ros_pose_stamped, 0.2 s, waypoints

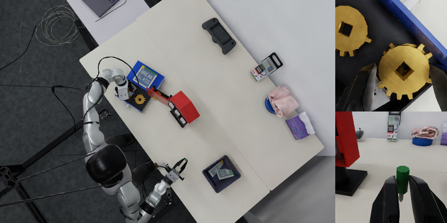R 274 -177 143, 98 21 -1, 21 -98 -1, 11. L 241 283 53, -15 -32 -94, -91 42 0, 50. Camera 229 -99 1504, 9 12 -99, 80 -60 0
right_pose: {position: {x: 0.2743, y: -0.1769, z: 0.1428}, orientation: {x: -0.708, y: -0.070, z: -0.699, w: 0.078}}
right_gripper: {position: 0.0106}
left_pose: {position: {x: 0.2412, y: 0.2831, z: 0.0528}, orientation: {x: 0.531, y: -0.828, z: 0.096, w: 0.152}}
left_gripper: {position: 0.0499}

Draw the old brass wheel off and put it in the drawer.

right_pose: {position: {x: 0.2742, y: -0.1768, z: 0.1429}, orientation: {x: -0.708, y: -0.070, z: -0.699, w: 0.078}}
right_gripper: {position: 0.0000}
left_pose: {position: {x: 0.2396, y: 0.2855, z: 0.0444}, orientation: {x: 0.533, y: -0.827, z: 0.092, w: 0.152}}
left_gripper: {position: 0.0353}
